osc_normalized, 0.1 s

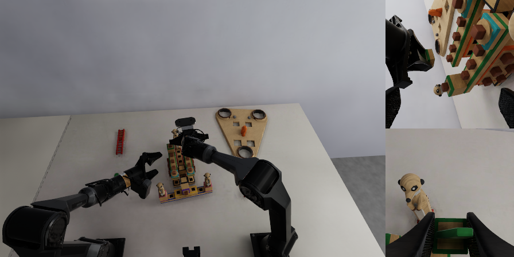R 432 -9 157, 70 10 -70, 14 -99 -1, 30. L 292 118 166, 61 -70 -36, -23 28 -93, 99. Camera -96 -35 887, 62 0 -79, -3 -100 -3

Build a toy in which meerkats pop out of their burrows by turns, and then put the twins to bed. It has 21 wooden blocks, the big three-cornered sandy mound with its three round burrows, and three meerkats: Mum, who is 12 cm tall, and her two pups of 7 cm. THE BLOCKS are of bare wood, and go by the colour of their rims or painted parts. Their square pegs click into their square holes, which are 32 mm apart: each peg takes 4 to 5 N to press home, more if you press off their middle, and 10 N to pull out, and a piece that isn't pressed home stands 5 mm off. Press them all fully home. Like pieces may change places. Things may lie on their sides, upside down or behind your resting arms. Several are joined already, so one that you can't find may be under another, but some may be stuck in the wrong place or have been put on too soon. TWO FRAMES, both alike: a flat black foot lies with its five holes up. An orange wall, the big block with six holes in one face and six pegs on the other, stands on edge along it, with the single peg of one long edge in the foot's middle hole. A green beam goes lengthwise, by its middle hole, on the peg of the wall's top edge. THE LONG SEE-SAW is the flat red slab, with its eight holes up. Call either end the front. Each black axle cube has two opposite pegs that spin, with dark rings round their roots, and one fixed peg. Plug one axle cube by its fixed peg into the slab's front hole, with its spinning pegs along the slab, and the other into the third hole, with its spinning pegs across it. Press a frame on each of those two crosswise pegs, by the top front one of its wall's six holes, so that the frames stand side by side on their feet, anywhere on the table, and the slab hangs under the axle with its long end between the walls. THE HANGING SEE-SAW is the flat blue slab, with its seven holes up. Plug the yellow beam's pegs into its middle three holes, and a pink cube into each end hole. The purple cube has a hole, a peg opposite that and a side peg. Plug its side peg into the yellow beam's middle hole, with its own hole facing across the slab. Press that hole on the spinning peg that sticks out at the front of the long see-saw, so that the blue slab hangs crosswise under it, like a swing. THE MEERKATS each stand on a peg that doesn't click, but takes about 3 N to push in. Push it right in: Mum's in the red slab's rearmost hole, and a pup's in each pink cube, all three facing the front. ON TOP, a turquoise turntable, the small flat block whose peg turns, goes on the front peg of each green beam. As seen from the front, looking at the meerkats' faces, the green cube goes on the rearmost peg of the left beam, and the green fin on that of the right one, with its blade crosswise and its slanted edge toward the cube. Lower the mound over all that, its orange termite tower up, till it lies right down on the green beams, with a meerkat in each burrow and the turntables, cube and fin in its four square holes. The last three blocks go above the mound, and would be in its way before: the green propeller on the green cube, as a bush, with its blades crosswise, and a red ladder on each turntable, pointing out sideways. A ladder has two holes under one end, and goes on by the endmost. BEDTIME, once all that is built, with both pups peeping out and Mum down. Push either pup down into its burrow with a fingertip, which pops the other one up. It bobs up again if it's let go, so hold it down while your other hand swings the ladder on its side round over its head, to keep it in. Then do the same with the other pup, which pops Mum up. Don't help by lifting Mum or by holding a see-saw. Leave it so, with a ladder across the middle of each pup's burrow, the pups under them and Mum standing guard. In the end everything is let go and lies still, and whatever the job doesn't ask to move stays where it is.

[0.001, 0.002, -0.016, 0.000, 0.000, 0.000, 1.00, -0.001, -0.004, 0.000, 0.000, 0.000, 0.000, -0.98]
